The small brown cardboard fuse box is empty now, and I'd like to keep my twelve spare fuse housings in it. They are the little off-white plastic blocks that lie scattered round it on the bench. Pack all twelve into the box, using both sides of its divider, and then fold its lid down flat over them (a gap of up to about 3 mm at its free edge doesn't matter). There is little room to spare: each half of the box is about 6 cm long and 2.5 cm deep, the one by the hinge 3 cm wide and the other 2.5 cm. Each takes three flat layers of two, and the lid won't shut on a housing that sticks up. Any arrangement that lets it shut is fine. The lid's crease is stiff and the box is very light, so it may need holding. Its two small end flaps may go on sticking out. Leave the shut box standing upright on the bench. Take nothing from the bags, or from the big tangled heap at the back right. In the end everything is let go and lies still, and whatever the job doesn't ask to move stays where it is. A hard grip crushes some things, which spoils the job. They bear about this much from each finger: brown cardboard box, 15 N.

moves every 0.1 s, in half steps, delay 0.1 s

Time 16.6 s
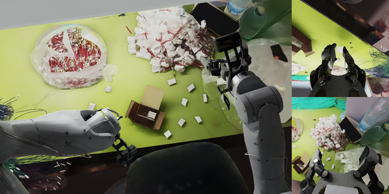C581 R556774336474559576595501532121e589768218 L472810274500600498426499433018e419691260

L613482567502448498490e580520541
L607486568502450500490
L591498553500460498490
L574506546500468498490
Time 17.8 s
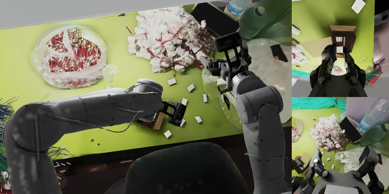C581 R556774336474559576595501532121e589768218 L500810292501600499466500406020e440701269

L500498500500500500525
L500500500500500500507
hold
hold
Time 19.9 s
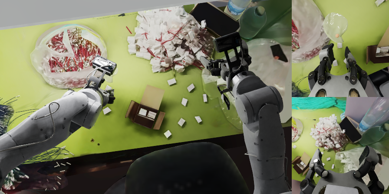C581 R556774336474559576595501532121e589768218 L469810312519590539590499457031e404714243

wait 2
L500518500
L500534500500496502500
L499536496
L503528496
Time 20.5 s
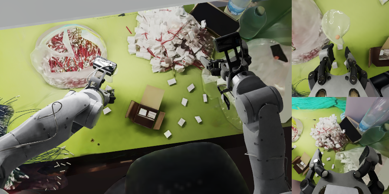C581 R556774336474559576595501532121e589768218 L469814312518590540591500459031e405716243

L500514498498500500469
L500506498498500500469
L500502500500500500482
L500502500500500500487
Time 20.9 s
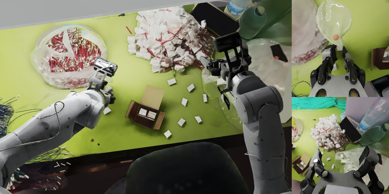C581 R556774336474559576595501532121e589768218 L469816312518590539591500459015e406717243

L500502498500500500487
L500500498500500500487
L502488488500504500490
L502474478500508500490
L528464464498540498490
L556460452497570495490
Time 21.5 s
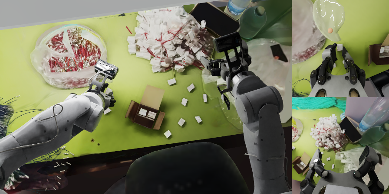C581 R556774336474559576595501532121e589768218 L471813309522590537588499452015e405715243

L568464454497584495490
L571470461498586498490e516488525
L572476469498586498490e532498538
L578478470496586497490
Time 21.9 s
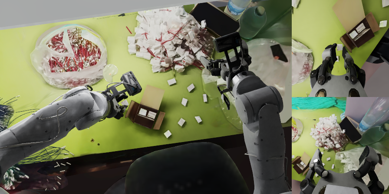C581 R556774336474559576595501532121e589768218 L485808298541590514544494410015e407711247

L575482478496584499490
L575484478496582499490
L561496487498568502490
L551506496500554502490e575512540
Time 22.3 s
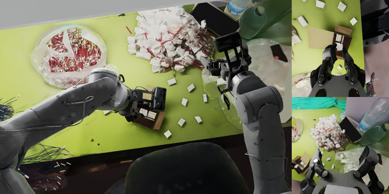C581 R556774336474559576595501532121e589768218 L500804291541590484485489402015e419710257

L528518500500530500490
L515522505500508500490
L502514502
Le507492505
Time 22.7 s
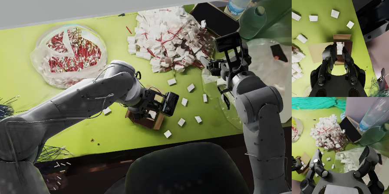C581 R556774336474559576595501532121e589768218 L506807291537590476467489406015e428713262

Le503490505
hold
hold
hold
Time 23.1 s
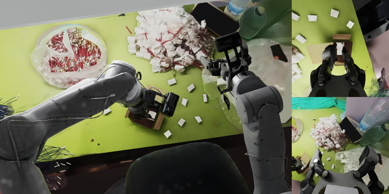C581 R556774336474559576595501532121e589768218 L505808291537590476467489406015e429712263

L502498502500500498531
L502498502500500498531
L498500502500500500525
L498500502500500500507e503488505
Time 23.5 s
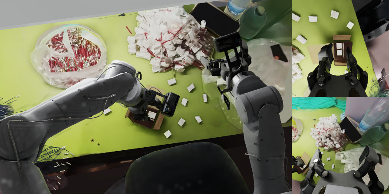C581 R556774336474559576595501532121e589768218 L506808291537590476466489406040e429712263

Le503488505
hold
hold
hold
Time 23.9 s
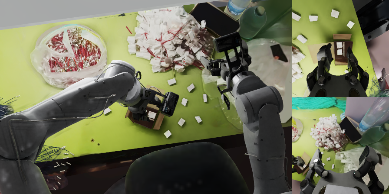C581 R556774336474559576595501532121e589768218 L506808291537590476466489406044e429710263

L484494501501516504494
L465488503505530507494
L427490515514560512489
L396498516521586518492e534404530
L363502521529602523495e527398523
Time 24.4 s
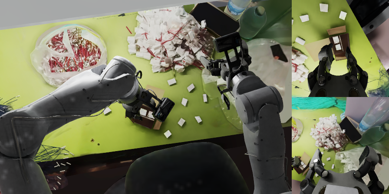C581 R556774336474559576595501532121e589768218 L498806291526593473442493419034e430705265

L351504519531610521500e515404510
L348506514532616515500e496410497
L350506510531614511500e478420486
L374506504524590504500
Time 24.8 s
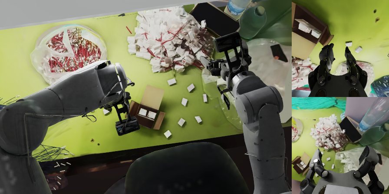C581 R556774336474559576595501532121e589768218 L474808296502599487402499478032e432689267

L400508502516568499500
L437510502510544500500
L458512499506522501500
L484508497502510500500
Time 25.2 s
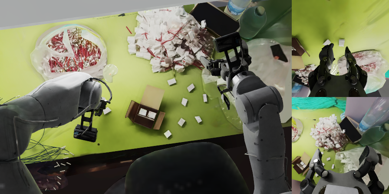C581 R556774336474559576595501532121e589768218 L457810297499600499402500522032e427682264

L488504496
L494500497
L496500497
L496500497
L496500497
L496500497
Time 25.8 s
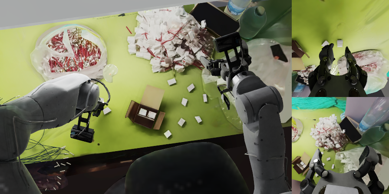C581 R556774336474559576595501532121e589768218 L456811297499600499403499524032e427682264

hold
hold
L498514498500502500500
L497530495500504500500
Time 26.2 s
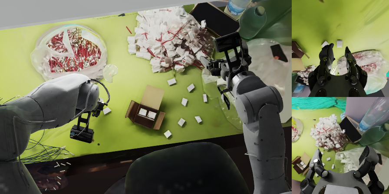C581 R556774336474559576595501532121e589768218 L455811297499600499403499525032e427682264

L499534496
L500528498
L500514500500500498469
L500506498500500498469
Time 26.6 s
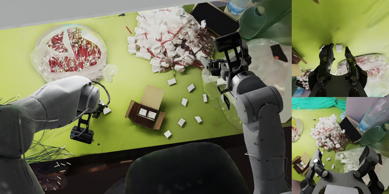C581 R556774336474559576595501532121e589768218 L455816296499600499403499526032e428686265

L500502500500500500481
L500502500500500500484
L500502500500500500484
L500502500500500500484
L512484498500488500490
L523466498500476500490
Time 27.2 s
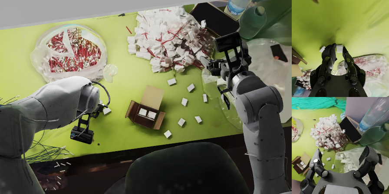C581 R556774336474559576595501532121e589768218 L455817296499600499403499525017e428686265

L567458497500442498490
L598460497502412498490
L624468487501404494490
L622476485499402494490
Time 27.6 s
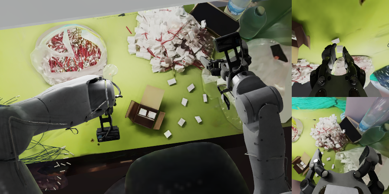C581 R556774336474559576595501532121e589768218 L468809296497600500403497476017e427688264

L622482483499402494490
L622484483499396496490e559526526
L612490482496400497490e578508533
L602496482495400503490e580512529
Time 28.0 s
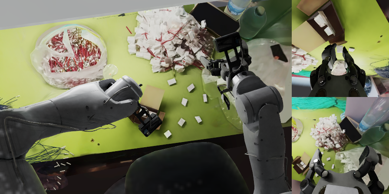C581 R556774336474559576595501532121e589768218 L488807294502600500432502427017e428699265

L569508487497428506490e562522520
L541520486495462503490e539528508
L515516492498488502490
L504504501
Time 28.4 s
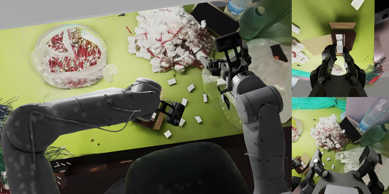C581 R556774336474559576595501532121e589768218 L499809293501600499465500406017e438701268

L504498501
hold
hold
L502498500500500498531
L502498500500500500531
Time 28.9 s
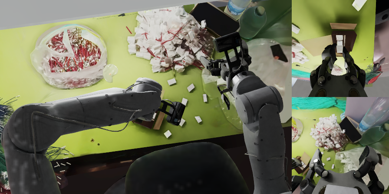C581 R556774336474559576595501532121e589768218 L500809293500600499466499406019e439702269

L500500500500500500525
L500500500500500500507
hold
hold
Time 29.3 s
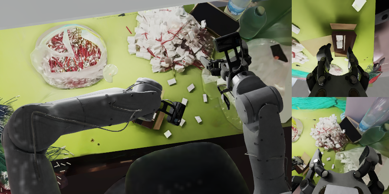C581 R556774336474559576595501532121e589768218 L500809293500600499466499406046e438702268

hold
L488492500500490500492
L475486502500480500492
L439490504500452500486
L408496505500428500490
L392504503498422500494
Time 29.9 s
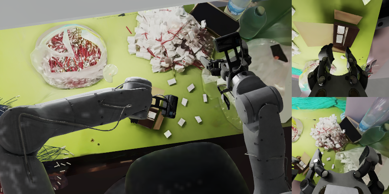C581 R556774336474559576595501532121e589768218 L492807294501600500492500400033e431701266

L399506500498424500500e415520450
L415510499498436500500e432524455
L434514495498446498500
L460514496498468500500
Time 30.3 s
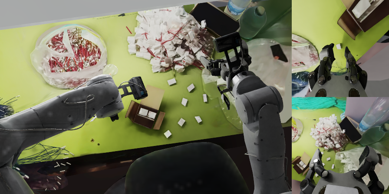C581 R556774336474559576595501532121e589768218 L472809295501600501541500409030e417704258

L478516497498484500500
L492510499500494500500
L496504497
hold
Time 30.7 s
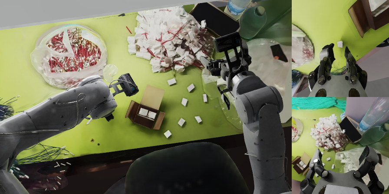C581 R556774336474559576595501532121e589768218 L468811295501600500551500414030e414705256

hold
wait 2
L500516498498502500500
L500534498
L500534498
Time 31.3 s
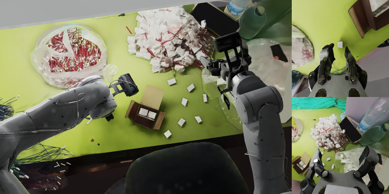C581 R556774336474559576595501532121e589768218 L468813295501600500551500414030e414706256

L501526496
L500514500
L500506498
hold
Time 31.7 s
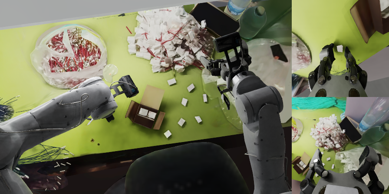C581 R556774336474559576595501532121e589768218 L468817295501600500551499414030e416708256

hold
L502502500500502500470
L502502500500502500470
L500502500500502500483
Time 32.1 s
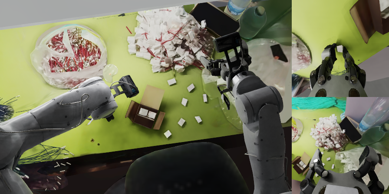C581 R556774336474559576595501532121e589768218 L468817295501600500550499414016e416708256

L498500500500500500486
L500500500500500500486
L500500500500500500486
L506478499500504500490
L512456498502508500490
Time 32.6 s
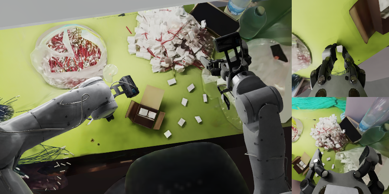C581 R556774336474559576595501532121e589768218 L469817295501600500549499413015e417708257

L561440496506540501490
L604438494510570502490
L635452489510586500490
L636466487510588500490e577502541
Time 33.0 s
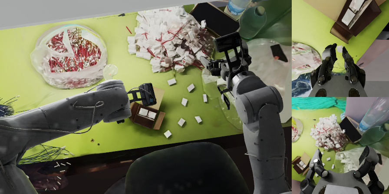C581 R556774336474559576595501532121e589768218 L483806293500600504517504402015e422703261

L617494488510574500490e570520529
L601514488509560497490
L554528492504532499490
L521530497500510500490
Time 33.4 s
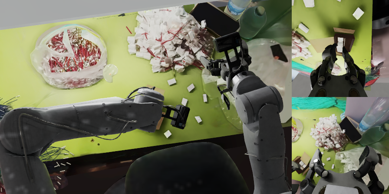C581 R556774336474559576595501532121e589768218 L504806291504599509469510405015e434705267

L500520500
L502506500
hold
hold
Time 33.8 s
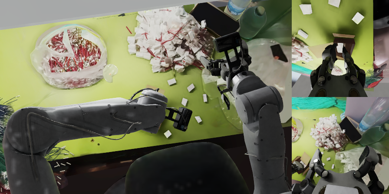C581 R556774336474559576595501532121e589768218 L505809291504600509467510406015e437707267

hold
L502500500500502500531
L500498500500502500531
L500498500500500500525
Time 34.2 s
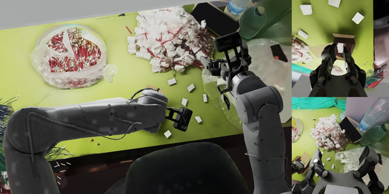C581 R556774336474559576595501532121e589768218 L506809291504600509466510406029e437707267

L500500500500500500507
hold
hold
hold
R489500482496484499460 L489486494499492496538
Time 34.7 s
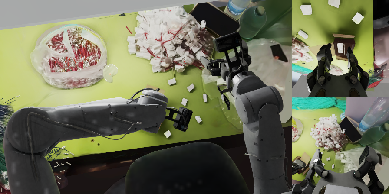C581 R556774336474559576595501532121e590768218 L506809291504600509466510406044e436707267

R477502464492468497460 L478472488497484491538
R464506433487440490460 L442458472492462474526
R448510409484416485460 L414452456490444462508
R449516401487408480460 L389460446491434456500
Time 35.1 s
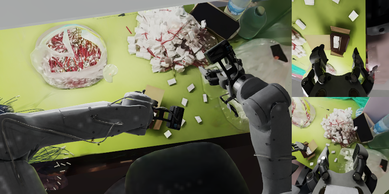C581 R547776324452565558578502563071e597766220 L498803286515599507486509401081e422705259

R449524401490406476467e614446573 L392466438495434453500e334504321
R445536400492404474483e605436590 L385476437502432452500e360502285
R451548399495402469494 L387482435508430451500
R447558398499404469500 L385488435513432456500
